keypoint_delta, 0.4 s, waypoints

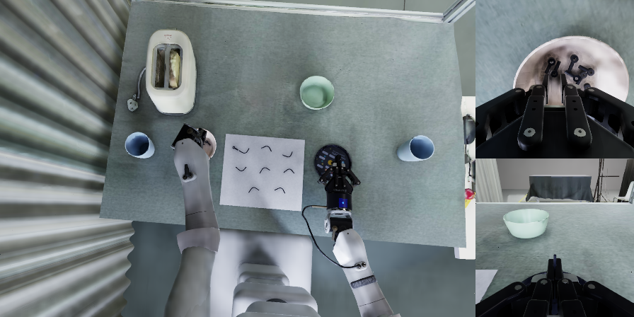R 318 989 149, 8 17 98, 100 0 -8, 4. L -135 1031 182, 4 100 3, 47 -5 88, 18. Camera 1049, 0 99 15, 100 0 0

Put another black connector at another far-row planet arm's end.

R500500500504499500495499500 L497500500499499496505499507
